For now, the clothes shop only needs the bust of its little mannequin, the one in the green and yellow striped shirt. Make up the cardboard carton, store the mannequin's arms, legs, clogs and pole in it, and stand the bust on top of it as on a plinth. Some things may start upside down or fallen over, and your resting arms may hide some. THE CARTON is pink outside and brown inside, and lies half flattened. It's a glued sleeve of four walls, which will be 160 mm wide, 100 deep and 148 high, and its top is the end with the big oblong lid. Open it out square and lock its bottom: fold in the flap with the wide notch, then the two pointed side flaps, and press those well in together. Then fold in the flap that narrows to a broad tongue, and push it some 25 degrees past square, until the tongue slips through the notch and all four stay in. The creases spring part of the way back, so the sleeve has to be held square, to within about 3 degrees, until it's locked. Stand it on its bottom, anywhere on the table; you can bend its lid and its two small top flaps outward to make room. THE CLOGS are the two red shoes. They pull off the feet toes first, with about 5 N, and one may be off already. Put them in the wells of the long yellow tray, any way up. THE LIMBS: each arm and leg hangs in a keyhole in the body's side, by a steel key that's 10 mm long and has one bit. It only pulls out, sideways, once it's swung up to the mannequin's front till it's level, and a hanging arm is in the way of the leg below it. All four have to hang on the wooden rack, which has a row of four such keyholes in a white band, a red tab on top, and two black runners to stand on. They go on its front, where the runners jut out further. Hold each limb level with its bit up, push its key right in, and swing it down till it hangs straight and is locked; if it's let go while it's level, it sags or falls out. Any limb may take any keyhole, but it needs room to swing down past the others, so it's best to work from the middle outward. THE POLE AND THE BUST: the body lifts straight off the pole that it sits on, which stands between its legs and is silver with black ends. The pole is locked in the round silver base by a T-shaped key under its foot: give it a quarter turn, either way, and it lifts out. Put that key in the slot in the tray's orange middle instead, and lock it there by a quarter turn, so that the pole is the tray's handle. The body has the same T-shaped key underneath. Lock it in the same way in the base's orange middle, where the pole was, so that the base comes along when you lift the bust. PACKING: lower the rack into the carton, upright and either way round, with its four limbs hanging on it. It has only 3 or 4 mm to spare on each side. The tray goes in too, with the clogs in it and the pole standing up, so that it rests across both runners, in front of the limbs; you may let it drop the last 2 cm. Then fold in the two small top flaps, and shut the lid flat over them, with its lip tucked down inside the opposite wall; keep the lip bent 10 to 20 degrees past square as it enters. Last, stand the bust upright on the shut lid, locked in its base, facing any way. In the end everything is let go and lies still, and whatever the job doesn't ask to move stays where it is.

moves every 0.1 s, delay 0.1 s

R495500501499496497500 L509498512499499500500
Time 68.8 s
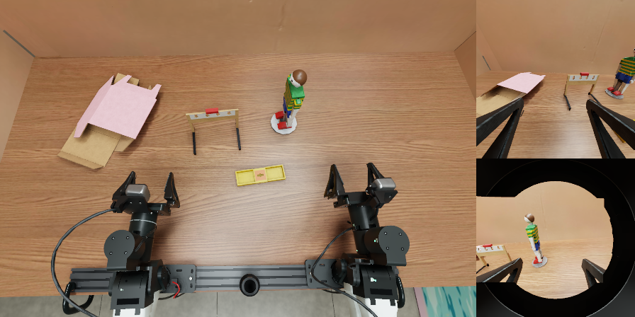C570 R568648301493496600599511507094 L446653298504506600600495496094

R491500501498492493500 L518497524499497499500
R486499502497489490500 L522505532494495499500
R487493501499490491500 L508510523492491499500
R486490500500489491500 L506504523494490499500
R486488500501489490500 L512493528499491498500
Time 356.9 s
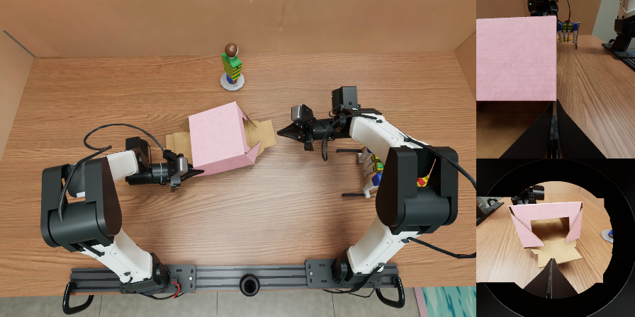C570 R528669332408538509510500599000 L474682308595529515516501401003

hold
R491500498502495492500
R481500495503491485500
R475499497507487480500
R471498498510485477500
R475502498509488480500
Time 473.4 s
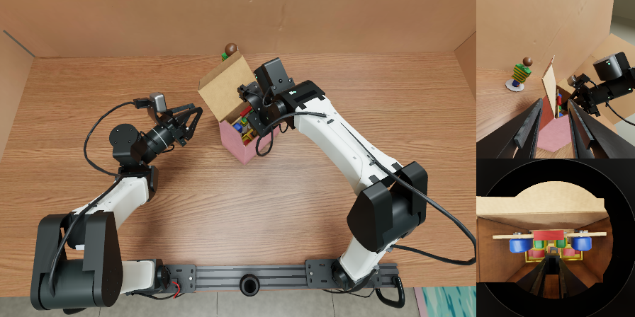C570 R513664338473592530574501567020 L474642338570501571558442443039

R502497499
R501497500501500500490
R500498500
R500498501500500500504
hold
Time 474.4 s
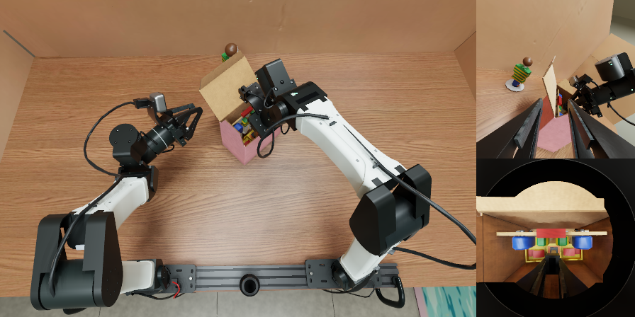C570 R513664337473592530574500567020 L474642338570501571558442443039

R500498501
R500498501501500500504
hold
R499499501500500501490
hold
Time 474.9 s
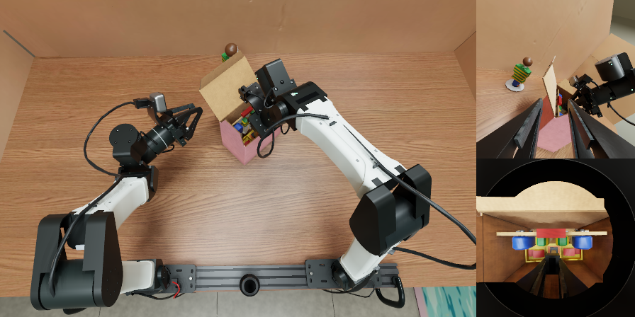C570 R513664337473592530574500567020 L474642338570501571558442443039

R499498501501500501504
hold
R500499501500500500514
R500499501500500500513
R500499501501500500508
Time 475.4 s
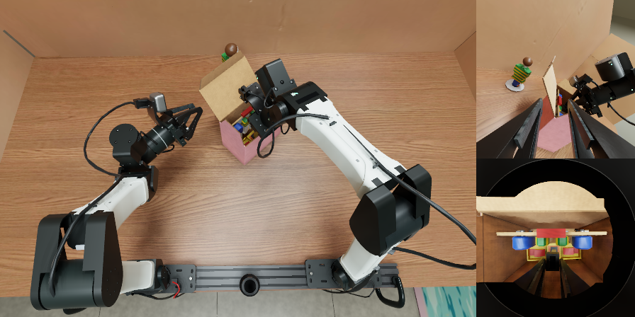C570 R513663337473591530574500567032 L474642338570501571558442443039

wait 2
R500503500
R500503500
R500503500
R500503500
R500503499
R500503499
R500503499
R500503499
R500503499
R500503499
R500503499
R500503499
R501503499
R500503499
R500503499
R501503499
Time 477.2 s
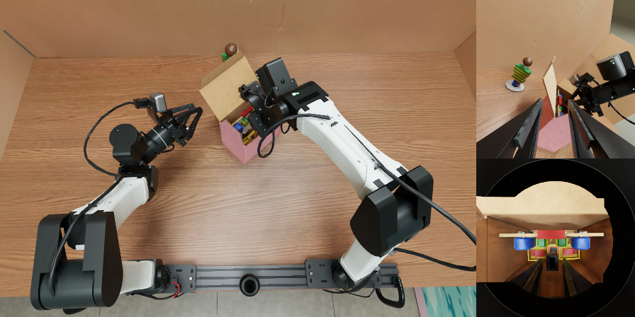C570 R513663337472591531574500567032 L474642338570501571558442443039

R500503499
R500502500
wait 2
R499492502501500501500 L501504507494502495500
R498483504 L503507515489503489500
R498479504 L506507522487504487500
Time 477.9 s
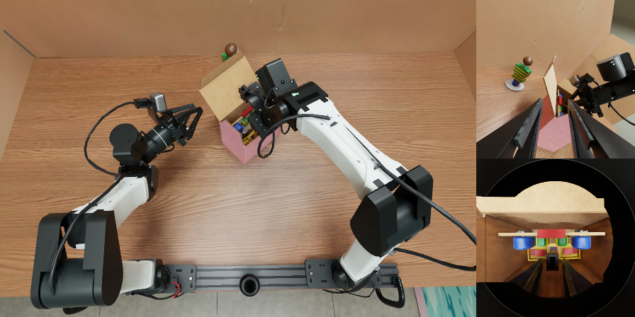C570 R513663337473592530574500567032 L474644339570501571556438445039

R497476506503500502500 L510504523487505487500
R498479505 L516499521492504490500
R499478503 L523497520496504494500
R499472503 L519497513498503497500
R499469504 L509497508
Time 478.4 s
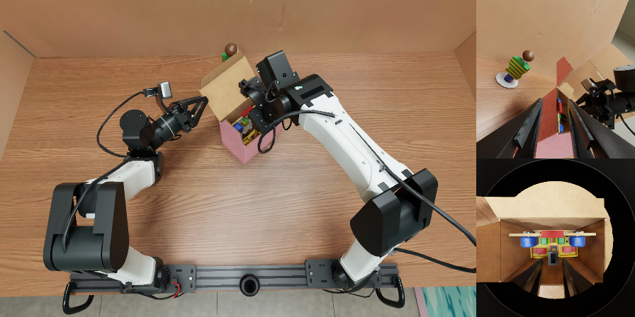C570 R513656337472591530574500567032 L479646347573501568547427450039

R502467506 L503498505
R505468508503499502500 L503499504
R512468515508499506500 L503499504
R519469520512498510500 L503499503
R518473516510499509500 L503500502
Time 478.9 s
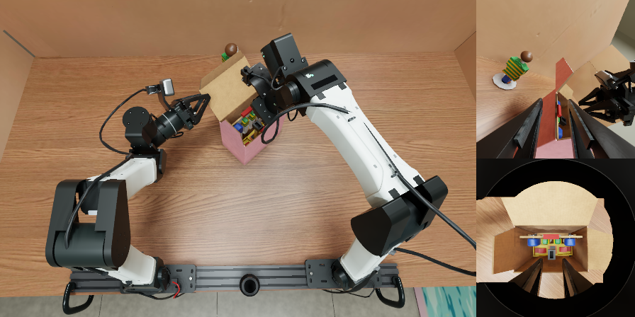C570 R515645342469587537575499566032 L479645348573501568547427451039

R520472512511497510500 L503500501
R520472516513496512500 L502500501
R520477513511496511500
R524480514511496511500
R524481516512495512500
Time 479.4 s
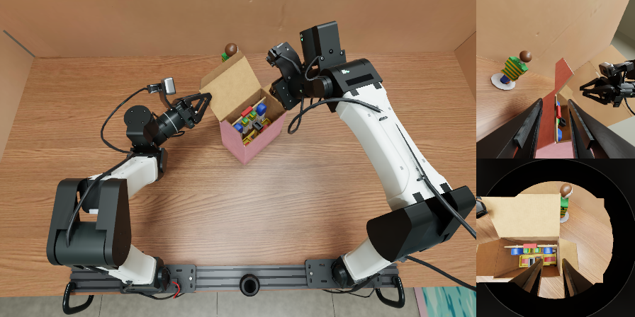C570 R525638350459576550576497565032 L479645349573501568546426451039

R522482513511495511500
R524486513511495511500
R524487514513494512500
R521489511511494511500
R515504507508495511468
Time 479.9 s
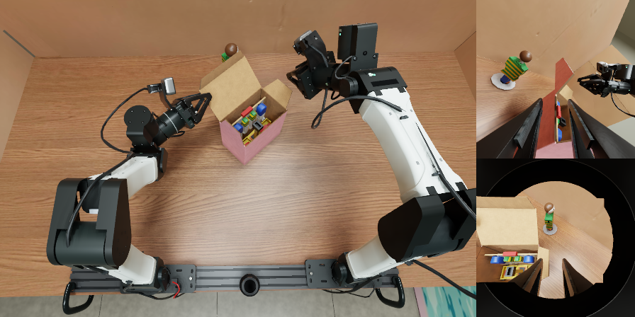C570 R537636361450560562576497565032 L479645349573501568546426451039

R508516507507495511468
R507526506504496511491
R506521503501497509500
R498523499498498506500
R493526497497498504500
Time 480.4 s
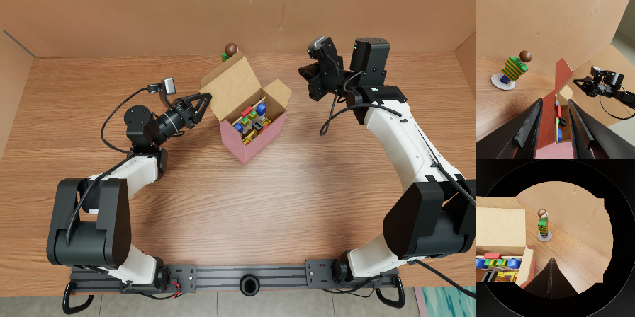C570 R540642364443548567574496567000 L479645349573501568546426451039

R491528497496499503500
R492526497496500502500
R492520498496499502500
R494517498497499502500
R496517499497499502500
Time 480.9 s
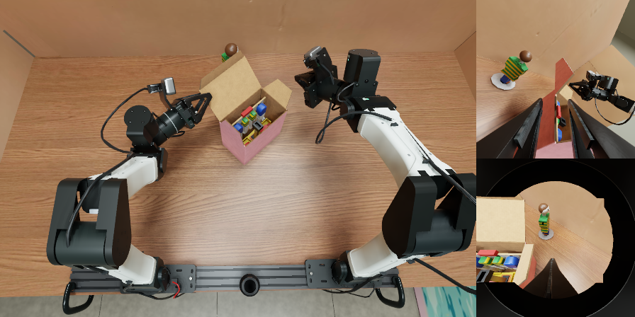C570 R539648364442547567574496567000 L479645349573501568546426451039

R496519498496499502500
R496519499496499502500
R495518498497498502500
R495517498497498502500
R495514498497498502500
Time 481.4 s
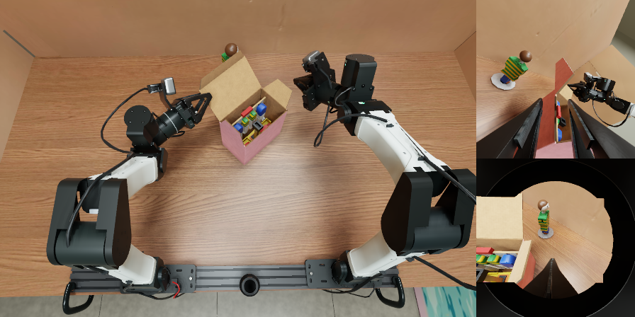C570 R539652364442547567574497567000 L479645349573501568546426451039

R495512498497498502500
R495509498497498502500
R495508498497498502500
R495508498497498502500
R495508498497498502500
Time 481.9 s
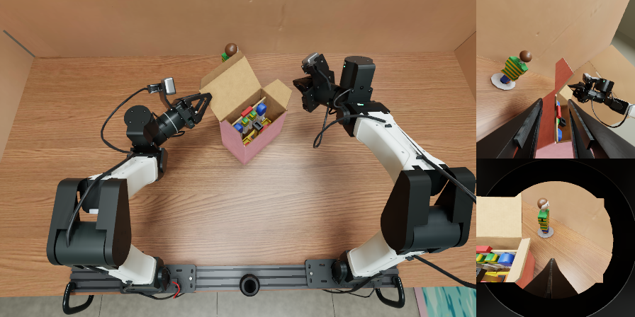C570 R539653364442547567574497567000 L479645349573501568546426451039

R495507498497498502500
R496504498
R498501498
hold
hold
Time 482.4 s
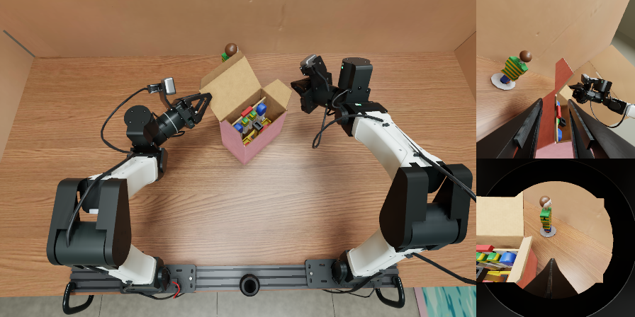C570 R538655363440547564573500568000 L479645349573501568546426451039

hold
hold
L500500500500500500460
L500500500500500500460
L500500500500500500486
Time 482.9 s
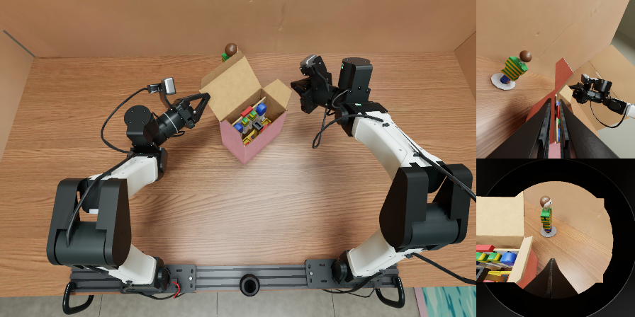C570 R538655363440547564573500568000 L479645349573501568546426451002

hold
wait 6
R496490495502501499500
R491479489504502499500
R487475485505502499500
R486469485506503500500
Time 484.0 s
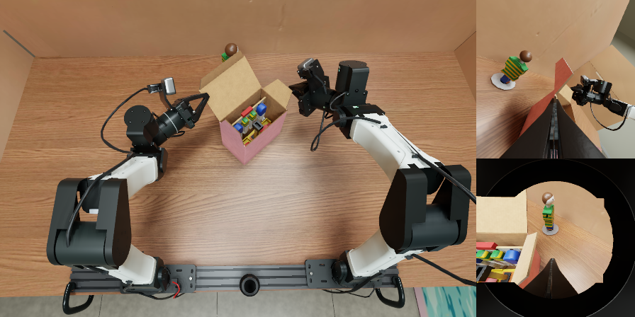C570 R535655360440548563573501569000 L479645349573501568546426451002

R488472486504503500500
R489477487502503500500
R489478486
R488478486502502500500
R486479486504502500500
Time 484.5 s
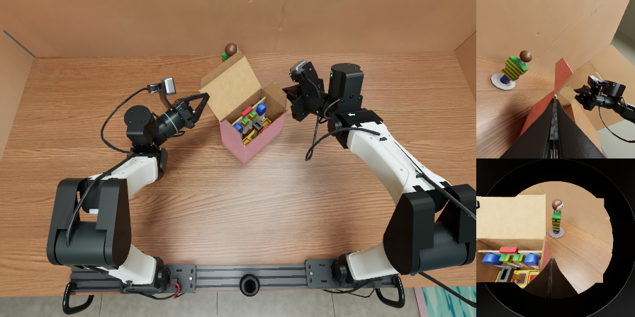C570 R529650354440549564573501568000 L479645349573501568546426451002

R484480487506502501500
R484486487505502501500
R484491487504501501500
R487495489504501501500
R488499490503501501500
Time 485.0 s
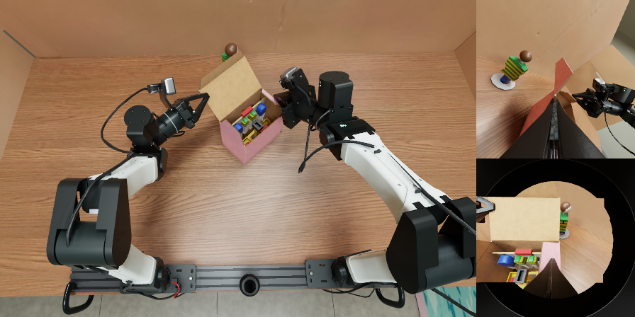C570 R523650349441548565573499568000 L479645349573501568546426451002

R493496493503501501500
R496492496503501501500
R497467498504501501500
R495446498504501500500
R487432487501501496500
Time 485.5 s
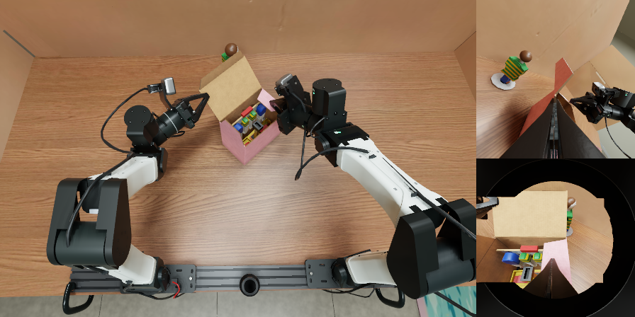C570 R521651345441552562573502568000 L479645349573501568546426451002

R480424478500502493500
R475433475499502491500
R474446480499504491500
R480461487499505492500
R479474489498506492500
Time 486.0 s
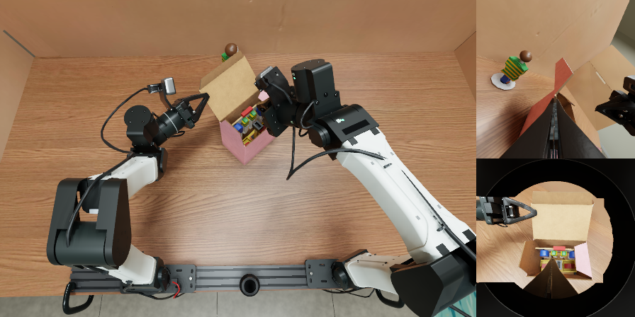C570 R509634331447568551570502571000 L479645349573501568546426451002

R475485490496506491500
R472491489495506491500
R471495490497506493500
R472499492498506494500
R473503492498506495500
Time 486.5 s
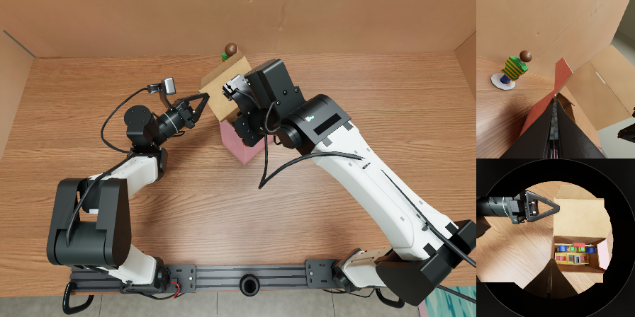C570 R497635322457580542571501570000 L479645349573501568546426451002

R483510496501505498500
R492514499504505501500
R502518504504504501500
R508516504503503500500
R511497511505501502500
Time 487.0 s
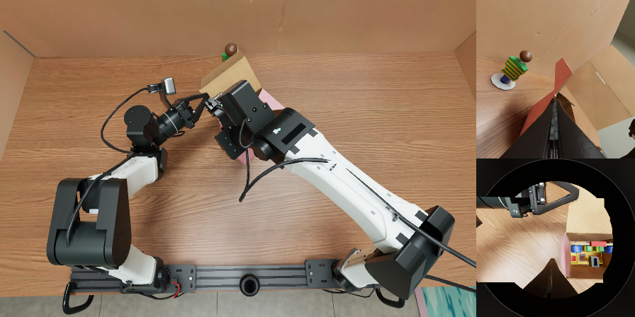C570 R492647320461583540572501569000 L479645349573501568546426451002

R515485516505500503500
R516481523506500503500
R516483526506499503500
R516494522504498502500
R517505521503499500500
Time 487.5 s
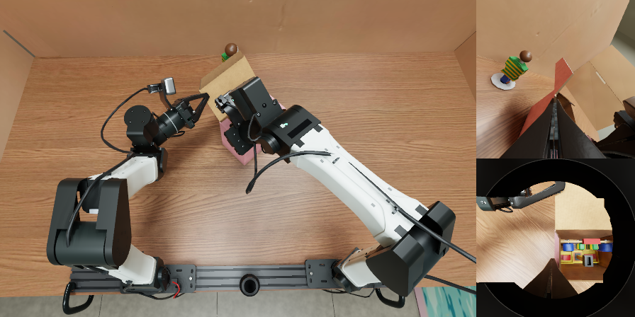C570 R498649325461583540573502568000 L479645349573501568546426451002

R516511519
R516515516
R512511512
R509507509
R507483507503500499500
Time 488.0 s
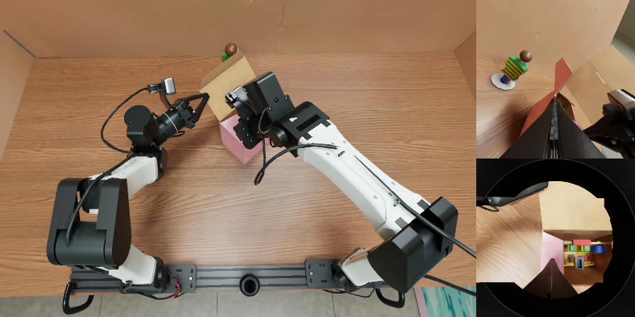C570 R501651328459582540573502569000 L479645349573501568546426451002

R508461506505500501500
R514458501511502507500
R517459497519504514500
R522471487520504515500
R523479483518504515500
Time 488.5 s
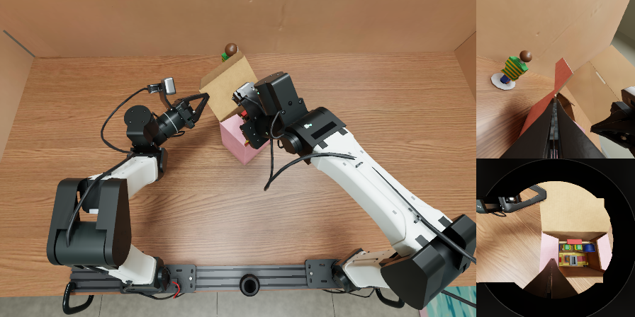C570 R506643326453572551574500568000 L479645349573501568546426451002

R520487485517504514500
R518492486515504514500
R517494487515504514500
R516494489516504515500
R516496490516504515500
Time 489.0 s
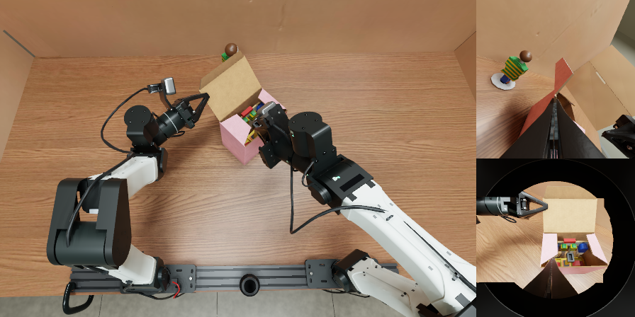C570 R511642320443547568576499565000 L479645349573501568546426451002

R516499490515504514500
R515501491515503514500
R514502493515503513500
R511501496509503509500
R508503498505502506500
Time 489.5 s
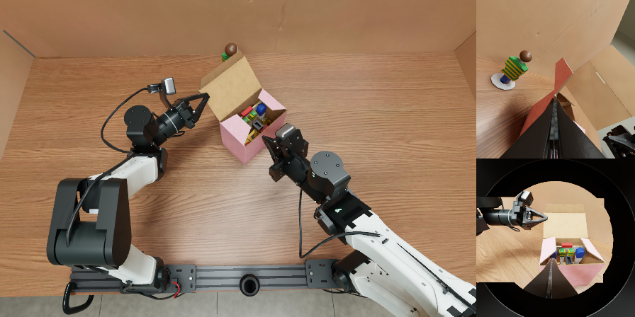C570 R515645316438521576577499563000 L479645349573501568546426451002

R506498500506502506500
R506501501506502505500
R505507501504502504500
R505508501503502503500
R505507501503502503500
